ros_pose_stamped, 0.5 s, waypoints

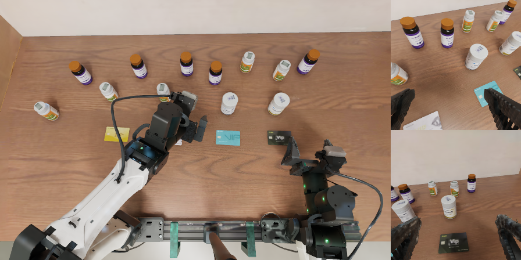R 237 -267 173, 99 -8 -14, -9 -99 -8, 94. L 334 67 159, 70 -38 -60, -44 -90 6, 85. Camera 63 39 788, 33 2 -94, 0 -100 -2
right_pose: {position: {x: 0.2372, y: -0.2675, z: 0.1728}, orientation: {x: 0.751, y: -0.060, z: 0.657, w: 0.002}}
right_gripper: {position: 0.0942}
left_pose: {position: {x: 0.3336, y: 0.0670, z: 0.1594}, orientation: {x: 0.875, y: -0.189, z: 0.428, w: 0.125}}
left_gripper: {position: 0.0851}

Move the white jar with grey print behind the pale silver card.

left_pose: {position: {x: 0.4021, y: -0.0490, z: 0.1343}, orientation: {x: 0.879, y: -0.292, z: 0.358, w: 0.118}}
left_gripper: {position: 0.0841}
